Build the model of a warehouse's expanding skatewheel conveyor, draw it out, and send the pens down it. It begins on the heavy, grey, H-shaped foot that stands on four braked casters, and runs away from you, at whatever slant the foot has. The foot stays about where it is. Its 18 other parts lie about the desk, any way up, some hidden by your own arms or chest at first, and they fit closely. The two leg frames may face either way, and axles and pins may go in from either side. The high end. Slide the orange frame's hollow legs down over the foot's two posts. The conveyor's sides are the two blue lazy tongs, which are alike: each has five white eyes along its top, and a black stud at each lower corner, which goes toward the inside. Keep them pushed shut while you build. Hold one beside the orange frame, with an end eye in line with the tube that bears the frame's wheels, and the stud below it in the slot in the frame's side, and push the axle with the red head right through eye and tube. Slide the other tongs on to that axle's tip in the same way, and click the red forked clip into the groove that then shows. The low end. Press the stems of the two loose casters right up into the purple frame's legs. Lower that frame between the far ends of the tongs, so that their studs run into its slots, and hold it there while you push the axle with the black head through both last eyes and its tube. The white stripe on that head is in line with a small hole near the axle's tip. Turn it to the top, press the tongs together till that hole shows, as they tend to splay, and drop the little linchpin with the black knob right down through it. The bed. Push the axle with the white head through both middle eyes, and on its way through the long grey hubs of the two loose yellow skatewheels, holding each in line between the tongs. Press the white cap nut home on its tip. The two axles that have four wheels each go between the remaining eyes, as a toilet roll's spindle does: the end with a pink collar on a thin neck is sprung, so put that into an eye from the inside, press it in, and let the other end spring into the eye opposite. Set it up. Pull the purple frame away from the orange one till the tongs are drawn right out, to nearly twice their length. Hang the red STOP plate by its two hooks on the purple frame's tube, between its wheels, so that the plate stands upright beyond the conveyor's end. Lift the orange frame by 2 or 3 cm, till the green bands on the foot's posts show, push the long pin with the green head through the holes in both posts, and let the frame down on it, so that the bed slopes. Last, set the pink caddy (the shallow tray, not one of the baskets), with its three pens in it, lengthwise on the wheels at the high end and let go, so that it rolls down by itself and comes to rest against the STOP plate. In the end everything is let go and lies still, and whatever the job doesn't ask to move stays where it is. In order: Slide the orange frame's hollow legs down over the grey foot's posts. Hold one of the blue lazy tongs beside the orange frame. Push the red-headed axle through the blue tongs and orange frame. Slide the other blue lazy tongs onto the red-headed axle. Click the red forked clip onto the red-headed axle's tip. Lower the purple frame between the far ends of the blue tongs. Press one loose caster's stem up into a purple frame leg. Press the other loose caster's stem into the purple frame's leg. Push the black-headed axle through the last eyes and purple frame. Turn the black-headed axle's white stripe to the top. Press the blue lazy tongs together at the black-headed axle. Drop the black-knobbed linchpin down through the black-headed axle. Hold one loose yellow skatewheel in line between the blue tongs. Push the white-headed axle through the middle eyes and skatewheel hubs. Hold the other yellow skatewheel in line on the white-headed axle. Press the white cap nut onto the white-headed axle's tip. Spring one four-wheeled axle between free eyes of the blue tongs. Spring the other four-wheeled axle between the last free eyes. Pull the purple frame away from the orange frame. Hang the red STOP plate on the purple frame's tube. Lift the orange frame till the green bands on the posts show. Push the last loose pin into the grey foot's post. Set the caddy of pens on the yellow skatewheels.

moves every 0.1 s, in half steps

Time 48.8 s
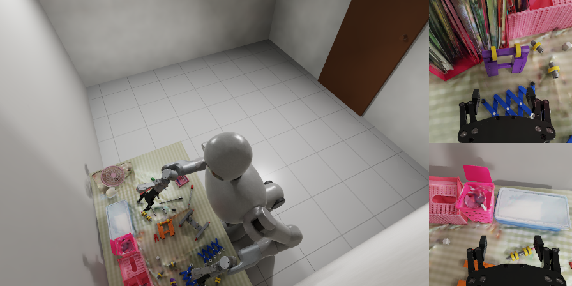C551 R395831395432558456446501584070e497822469 L471867300424560475470502595070e596813341

R527498500505506489461
R557494499513514477461
R556510488508512480473
R556546502517510480492e480490525
R552560501514508481500e502498507
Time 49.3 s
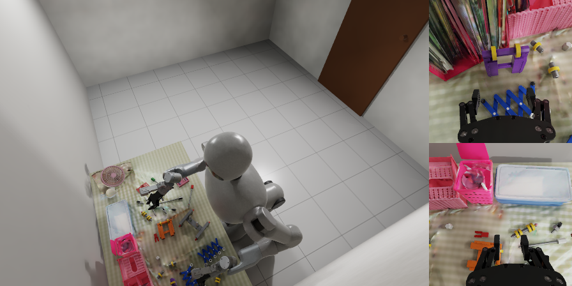C551 R406837396438572468455501589031e495822469 L471867300424560475470502595070e596813341

R537562497508506488500
R530570497506506487500
R532570499506506487500
R527568500505506489500e494490527
R525572499505504491500e483484536
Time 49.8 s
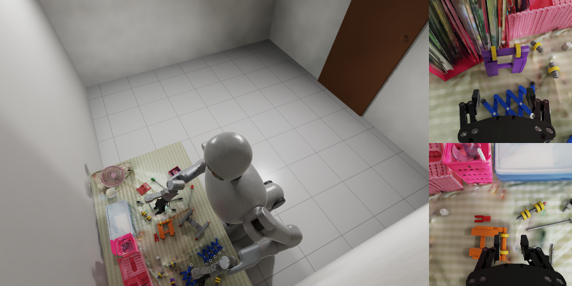C551 R413853395444579474460501592031e497822470 L471867300424560475470502595070e596813341

R520570504509502492500
R521570500507502492500
R521574500504504493500e496494511
R523572501504504493500e494494513
R520572504504502493500
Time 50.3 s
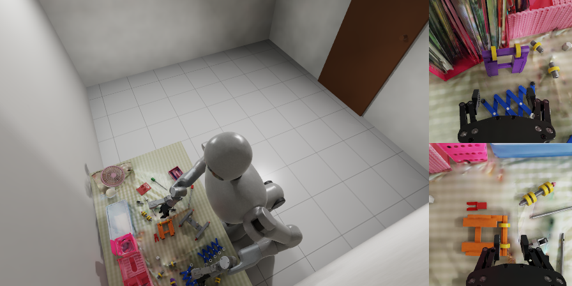C551 R417871395448583480463500593031e496820474 L471867300424560475470502595070e596813341

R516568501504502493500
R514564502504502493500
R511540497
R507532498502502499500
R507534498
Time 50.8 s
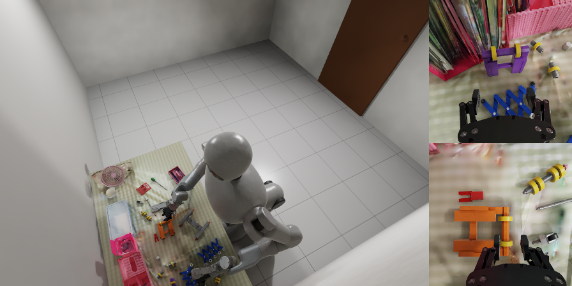C551 R420883395450585483465498594031e496821473 L471867300424560475470502595070e596813341

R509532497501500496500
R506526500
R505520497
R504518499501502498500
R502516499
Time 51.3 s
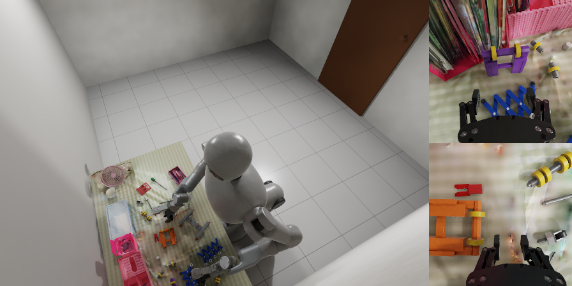C551 R421889395452586484466498594031e496821472 L471867300424560475470502595070e596813341

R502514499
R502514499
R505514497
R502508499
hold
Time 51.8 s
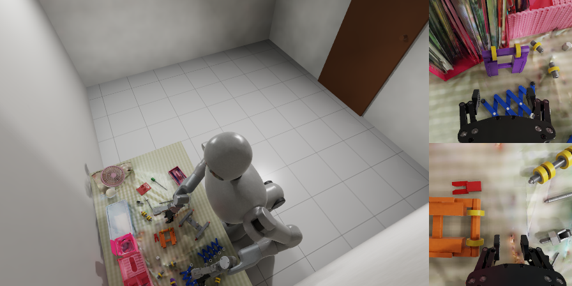C551 R422891395452586484466498594031e496821471 L471867300424560475470502595070e596813341

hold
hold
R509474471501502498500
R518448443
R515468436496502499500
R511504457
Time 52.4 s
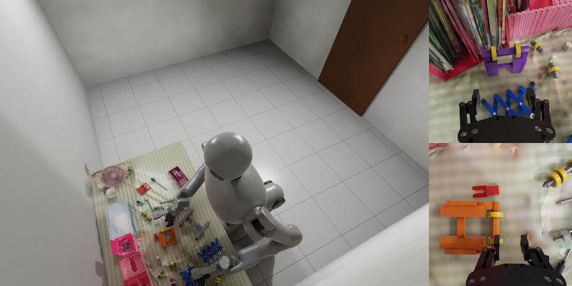C551 R424886387453587485467499594031e497824464 L471867300424560475470502595070e596813341

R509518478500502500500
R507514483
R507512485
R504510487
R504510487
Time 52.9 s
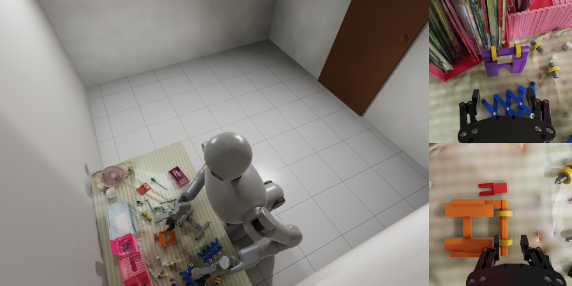C551 R426890383452587485468499595031e497825460 L471867300424560475470502595070e596813341

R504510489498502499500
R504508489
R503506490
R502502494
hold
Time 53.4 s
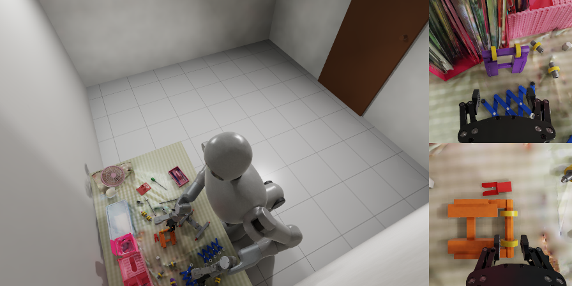C551 R426891381452587485469499595031e497825459 L471867300424560475470502595070e596813341

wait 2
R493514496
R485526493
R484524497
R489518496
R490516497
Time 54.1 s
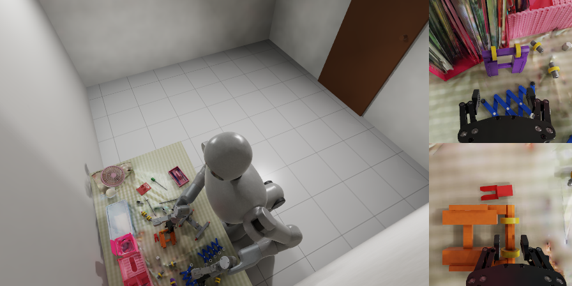C551 R423896380452587485469499595031e495825457 L471867300424560475470502595070e596813341

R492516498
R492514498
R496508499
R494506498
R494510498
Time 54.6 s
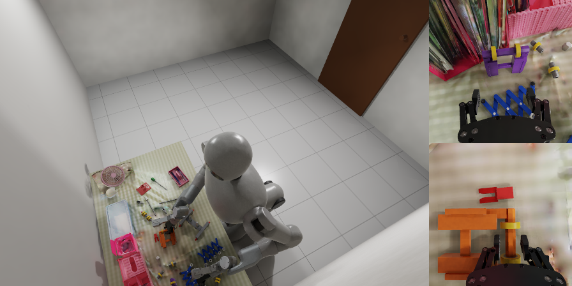C551 R422899380452587485469499595031e494825456 L471867300424560475470502595070e596813341

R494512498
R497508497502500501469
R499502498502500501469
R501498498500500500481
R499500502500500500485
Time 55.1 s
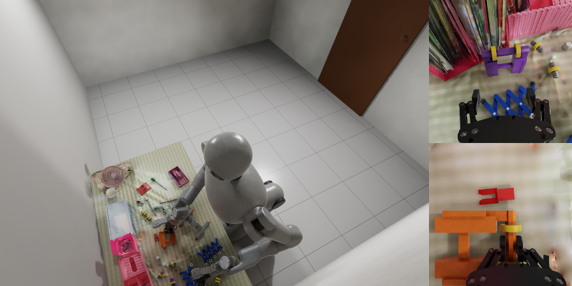C551 R421900379452587486469499595015e493825455 L471867300424560475470502595070e595814341

R499500502500500500485
R500500500500500500485
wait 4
R499474502 L479500521495510494460
R499450504501498502490 L458502542489522488460
R499458502 L458496533490518491470
R504456514501492509490 L461496532492516491489
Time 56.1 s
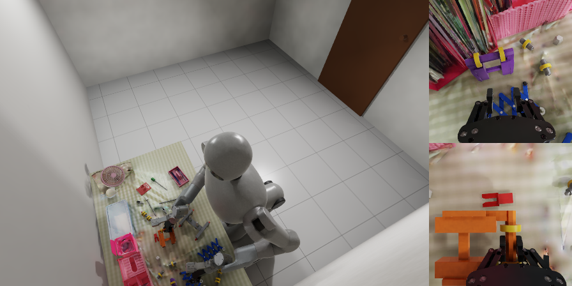C551 R421892380450586485467497594015e494825458 L465868306426565480480509598029e591816336

R508444528503484518490 L454500540491522489500
R507456525502486515490 L461498532492518493500
R513458525504484516490 L459496531492520493500
R512442529504478522490 L454502542491526487500
R511460524503484518490 L460494529494520492500
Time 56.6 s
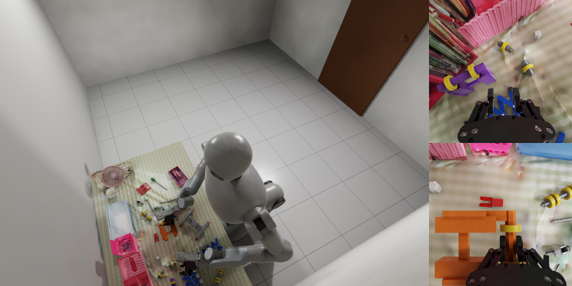C551 R422879386439577479454488588015e494820472 L455868316430570489501516599028e580820326

R513460525505482518490 L460492528495522494500
R520446525505476525490 L457500537493528489500
R520442529506474529490 L452494535493532489500
R525448527506472527490 L452492533495534490500
R526450525506472527490 L459494523493532489500
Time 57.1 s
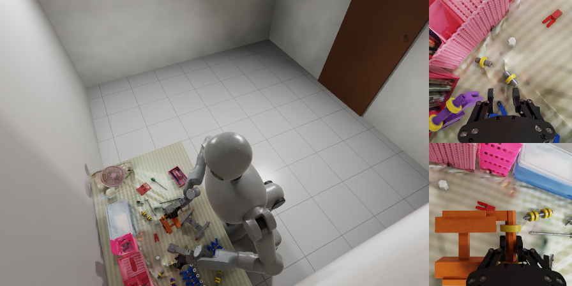C551 R426865392428562467441472576015e492810489 L445868327436577505528518594028e566820313

R525452522506474527490e492446560 L463494520493532489500
R528458519504474526490e492446554 L469494513493532488500
R531462516504474526490 L474494509493532489500
R531466516506472527490 L480494504491532489500
R530466511506472527490 L485496502491532487500
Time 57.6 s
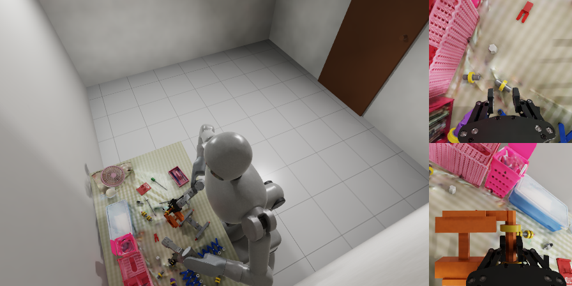C551 R432853395424543452435452559015e488797501 L440868332450584519557516580028e550814299

R530470511506474527490 L484496497489530488500
R533472510506474527490 L487498494487530488500
R533476510506474527490 L492500498488530486500
R531476509506474527490 L494500494486528485500
R529480509506474527490 L498500493485528487500
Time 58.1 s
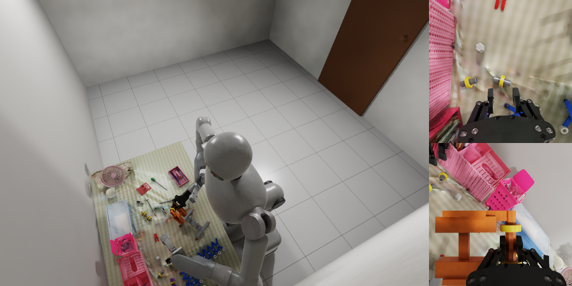C551 R440845396429526435438433541015e483786507 L440869333468592522579514560028e535804291

R529482507506474527490 L499500496487530488500
R531486507506474527490 L504504495488530486500
R532486506506474529490 L504506493486528485500
R530490503506474529490 L506506494485528487500
R531492501506476527490 L510508495487530488500
